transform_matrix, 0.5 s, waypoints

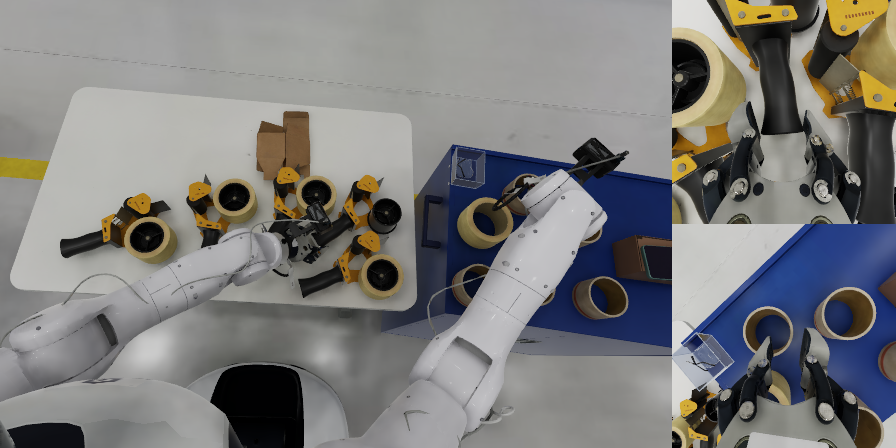R 461 -729 250, 41 -51 -76, -78 -62 -1, 36. L 433 -245 40, 35 -68 -65, -90 -44 -2, 55. Camera 154 -205 934, 34 -8 -94, -3 -100 8
right matrix: 0.464 -0.784 0.412 0.461 -0.597 -0.620 -0.508 -0.729 0.654 -0.010 -0.757 0.250; gripper: 0.036
left matrix: 0.270 -0.898 0.347 0.433 -0.587 -0.439 -0.680 -0.245 0.763 -0.020 -0.646 0.040; gripper: 0.055

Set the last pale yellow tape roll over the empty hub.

right matrix: 0.468 -0.758 0.454 0.418 -0.579 -0.651 -0.491 -0.667 0.668 -0.034 -0.744 0.262
left matrix: 0.269 -0.898 0.347 0.433 -0.588 -0.439 -0.680 -0.245 0.763 -0.021 -0.646 0.040; gripper: 0.014
